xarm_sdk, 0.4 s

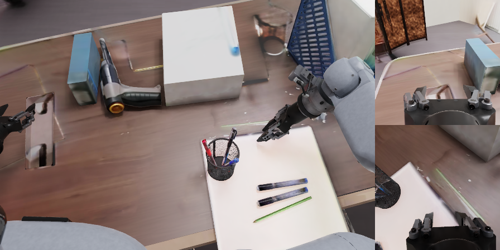R 478 -372 20, 4 49 -87, 87 -45 -21, 46. L 502 294 125, 88 4 -47, 5 -100 0, 75. Camera -2 -199 861, 52 4 -85, 3 -100 -3
right.set_servo_cartesian([478.5, -372.4, 20.3, -166.2, -25.9, 56.3])
right.set_gripper_position(436)
left.set_servo_cartesian([501.6, 293.6, 124.8, -179.4, -62.2, 2.1])
left.set_gripper_position(705)

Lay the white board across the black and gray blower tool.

right.set_servo_cartesian([479.2, -374.0, 51.3, -164.6, -40.9, 44.7])
right.set_gripper_position(424)
left.set_servo_cartesian([501.7, 293.7, 124.9, -179.3, -62.2, 2.0])
left.set_gripper_position(710)
